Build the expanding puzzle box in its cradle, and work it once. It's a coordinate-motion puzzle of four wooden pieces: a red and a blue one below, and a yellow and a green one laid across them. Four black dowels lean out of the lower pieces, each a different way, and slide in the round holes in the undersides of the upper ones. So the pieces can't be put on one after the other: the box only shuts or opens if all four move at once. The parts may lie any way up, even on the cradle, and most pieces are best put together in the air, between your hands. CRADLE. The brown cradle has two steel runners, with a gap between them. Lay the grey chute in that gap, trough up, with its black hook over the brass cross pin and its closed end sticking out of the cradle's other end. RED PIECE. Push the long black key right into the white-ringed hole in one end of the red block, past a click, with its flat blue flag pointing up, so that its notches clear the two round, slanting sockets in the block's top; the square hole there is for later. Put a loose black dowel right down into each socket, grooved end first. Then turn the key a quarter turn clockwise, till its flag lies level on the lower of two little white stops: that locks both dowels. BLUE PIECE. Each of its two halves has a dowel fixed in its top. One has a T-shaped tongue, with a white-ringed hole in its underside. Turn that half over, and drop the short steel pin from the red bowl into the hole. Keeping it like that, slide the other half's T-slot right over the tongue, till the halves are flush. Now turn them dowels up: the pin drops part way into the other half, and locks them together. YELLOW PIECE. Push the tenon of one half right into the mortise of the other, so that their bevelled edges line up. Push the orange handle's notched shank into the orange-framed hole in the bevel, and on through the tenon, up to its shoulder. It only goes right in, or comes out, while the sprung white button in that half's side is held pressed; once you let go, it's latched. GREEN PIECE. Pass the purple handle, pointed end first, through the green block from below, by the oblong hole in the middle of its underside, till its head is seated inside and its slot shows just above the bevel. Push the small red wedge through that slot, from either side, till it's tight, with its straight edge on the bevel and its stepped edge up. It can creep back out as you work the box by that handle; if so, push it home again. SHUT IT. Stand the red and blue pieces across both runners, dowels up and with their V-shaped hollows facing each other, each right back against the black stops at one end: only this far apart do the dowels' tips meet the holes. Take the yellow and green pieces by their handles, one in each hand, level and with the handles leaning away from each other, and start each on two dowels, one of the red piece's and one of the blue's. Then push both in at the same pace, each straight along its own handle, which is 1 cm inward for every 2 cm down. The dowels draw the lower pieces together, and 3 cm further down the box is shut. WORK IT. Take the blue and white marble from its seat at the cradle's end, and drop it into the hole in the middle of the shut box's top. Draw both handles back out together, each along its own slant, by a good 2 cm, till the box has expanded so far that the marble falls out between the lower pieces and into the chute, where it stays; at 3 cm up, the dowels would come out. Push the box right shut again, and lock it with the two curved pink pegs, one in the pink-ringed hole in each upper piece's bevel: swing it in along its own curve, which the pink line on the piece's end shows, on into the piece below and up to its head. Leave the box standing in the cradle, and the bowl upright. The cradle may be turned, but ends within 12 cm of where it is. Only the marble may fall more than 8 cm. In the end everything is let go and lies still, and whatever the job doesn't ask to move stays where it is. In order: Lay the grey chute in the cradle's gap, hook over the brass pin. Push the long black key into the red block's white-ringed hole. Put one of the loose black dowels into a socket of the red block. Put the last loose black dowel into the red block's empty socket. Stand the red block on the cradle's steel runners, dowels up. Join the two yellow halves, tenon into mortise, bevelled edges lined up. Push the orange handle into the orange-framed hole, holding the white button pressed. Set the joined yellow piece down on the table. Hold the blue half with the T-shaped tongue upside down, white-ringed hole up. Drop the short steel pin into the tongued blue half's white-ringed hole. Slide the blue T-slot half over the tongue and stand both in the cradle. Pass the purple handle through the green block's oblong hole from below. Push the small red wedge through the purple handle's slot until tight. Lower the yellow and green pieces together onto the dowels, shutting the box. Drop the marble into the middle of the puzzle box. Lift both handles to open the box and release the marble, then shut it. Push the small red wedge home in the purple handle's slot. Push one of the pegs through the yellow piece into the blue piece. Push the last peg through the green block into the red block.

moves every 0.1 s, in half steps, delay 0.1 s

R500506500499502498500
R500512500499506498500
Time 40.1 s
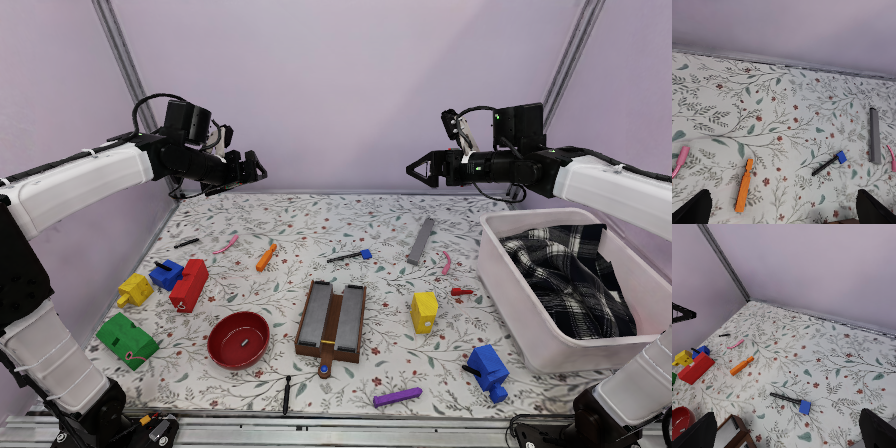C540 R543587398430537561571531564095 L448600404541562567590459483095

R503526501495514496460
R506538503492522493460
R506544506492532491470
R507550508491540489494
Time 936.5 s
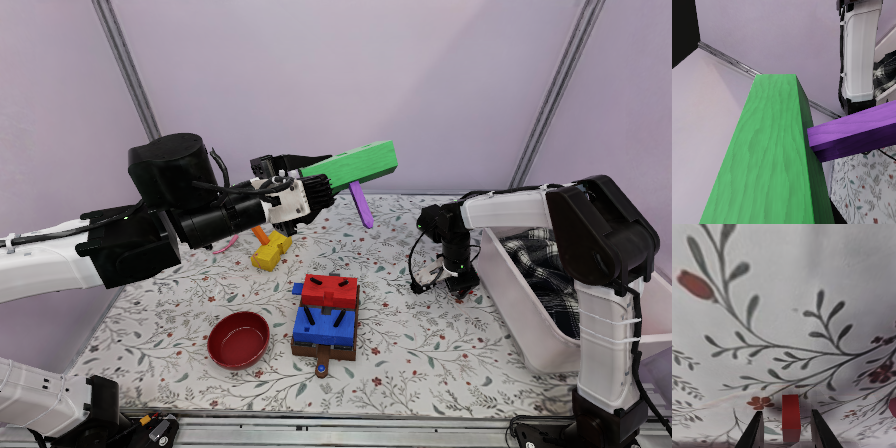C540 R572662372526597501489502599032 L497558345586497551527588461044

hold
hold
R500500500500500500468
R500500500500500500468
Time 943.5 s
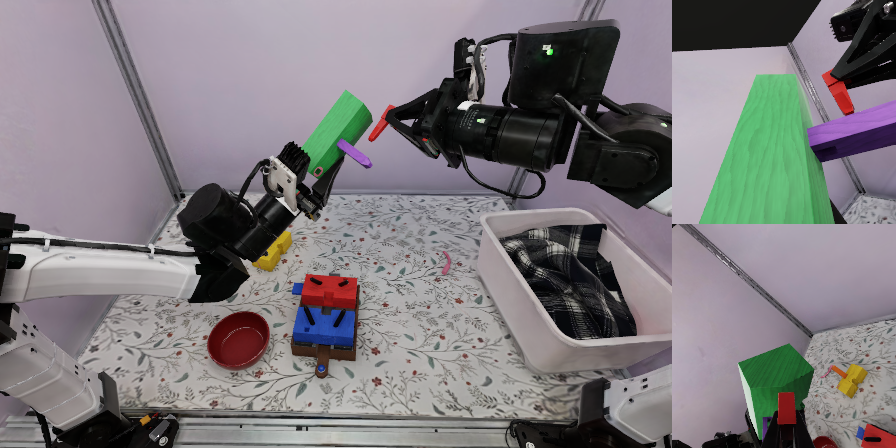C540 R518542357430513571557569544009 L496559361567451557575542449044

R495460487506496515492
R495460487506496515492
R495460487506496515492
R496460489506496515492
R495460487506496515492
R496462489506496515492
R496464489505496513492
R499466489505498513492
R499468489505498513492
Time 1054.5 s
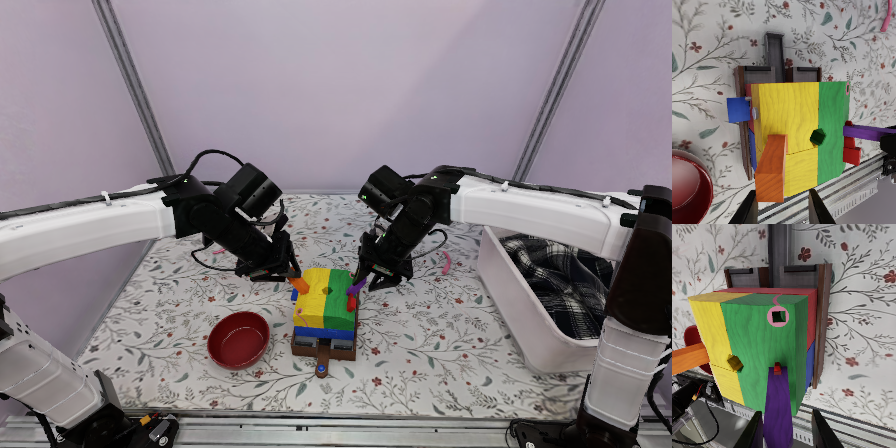C540 R512624350456590502589544491033 L476618348548586519588454488034

R514450504506498506500 L491484448502548512500
R509458504506498506500 L498488444502554512500
R508462507506500506500 L505492440502558512493
R506460506507498508500 L506494442501560511493
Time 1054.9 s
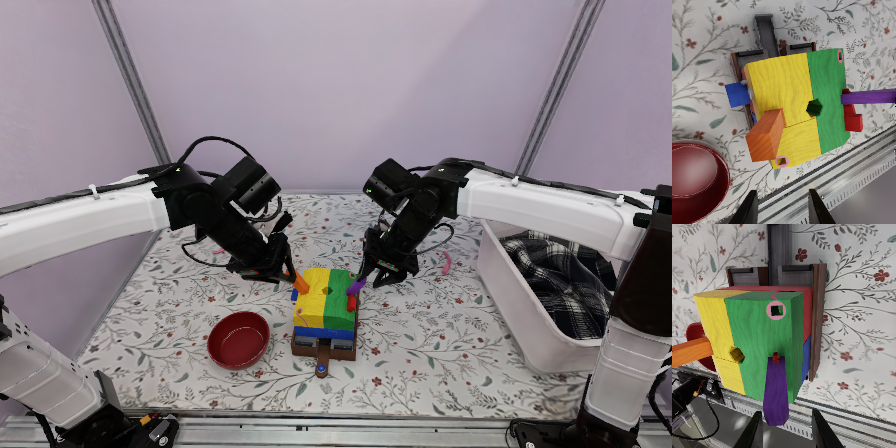C540 R513622350456590501590544491033 L475615343545588512587460470033

R504460507507498508500 L507500443500562512495
R505460509507498508500 L505504442500562512500
R505460509507500508500 L504502441500562512500
R503460510508500509500 L503500439499562510500
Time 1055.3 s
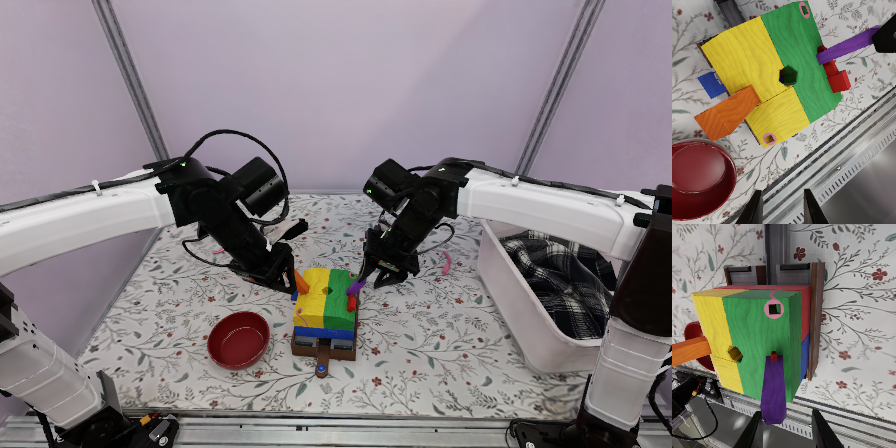C540 R514622350457590501590543491033 L476614337542591502577466447028

R502460508508500509500 L501498440498564508500
R502460508508500509500 L499498441498564508500
R502460508508500509500 L496498440497564506500
R502460508508500509500 L495496438497564506500
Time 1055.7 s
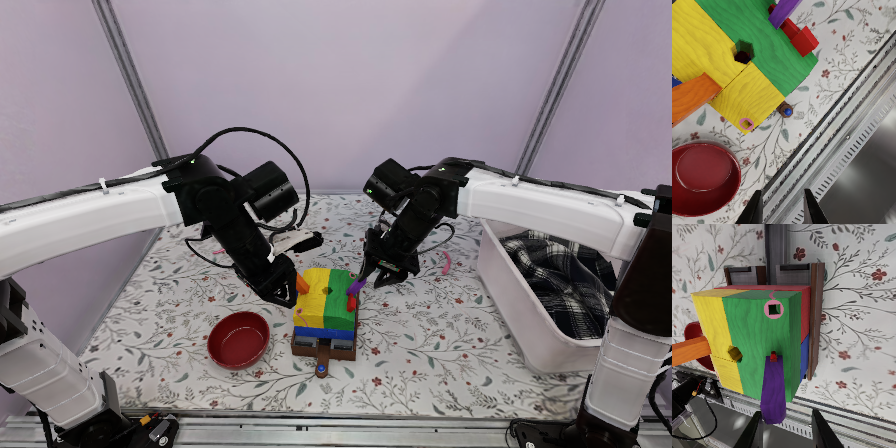C540 R514622350457590501590543491033 L477613330537593493560470426028

R502460508508500509500 L496496443496562505500
R502464508507500508500 L496500447496562505500
R499474507506498506500 L498508455498560505500
R499488503 L501514461503560505500
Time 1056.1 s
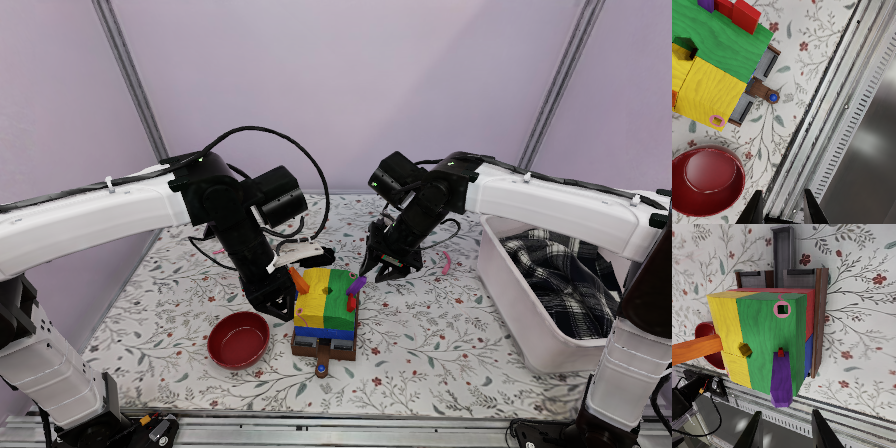C540 R514618351454589503589546492033 L477612325532594486541473413028

L505520472507560505500
L506522483512558505500
L508528493517558506500
L508530498519558505500
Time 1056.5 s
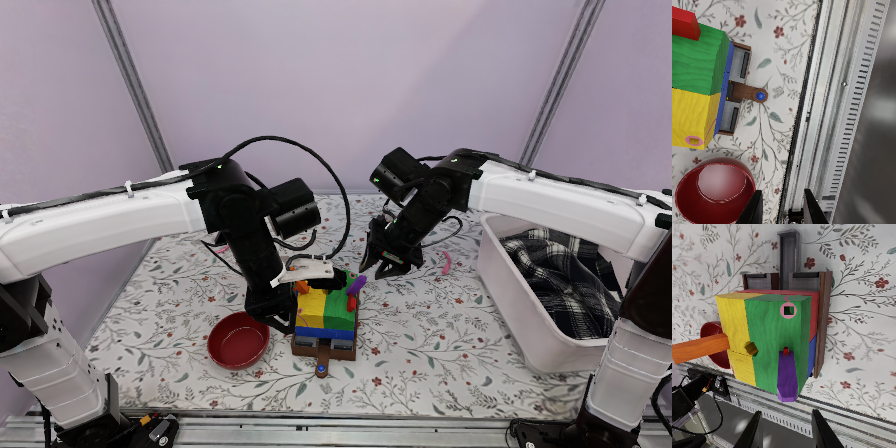C540 R514616351453588505588547493033 L479615321524595482513478403028

L509532500520558507500
L511532503521558504500
L515530506521558504500
L517530506521558504500
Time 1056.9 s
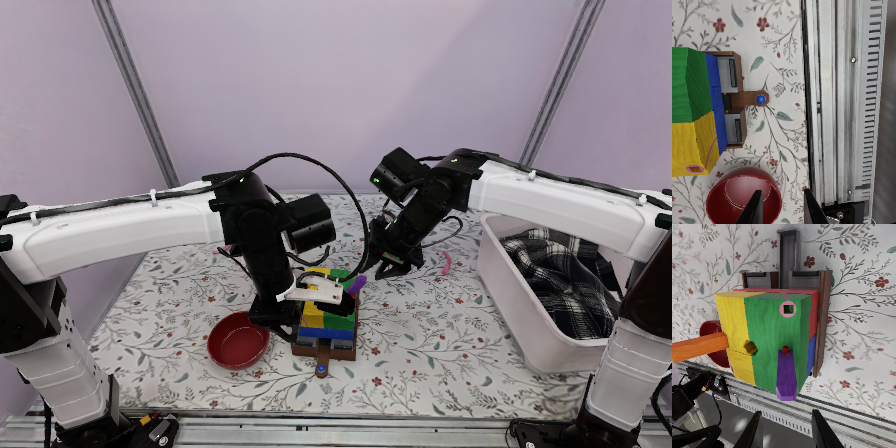C540 R514617351453588504588547493033 L480620321516598485487487402028

L517532506521558504500
L517532506522558506500
L516530505520558507500
L516530505518558508500
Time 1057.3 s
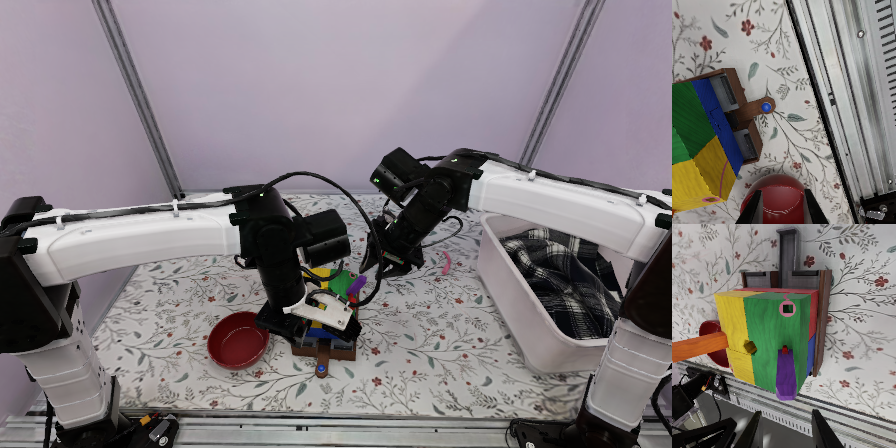C540 R514617351453588504588547493033 L483624321510599492462496408028

L516530505518556508500
L516530505518556508500
L516528505518558508500
L515530503518558511500
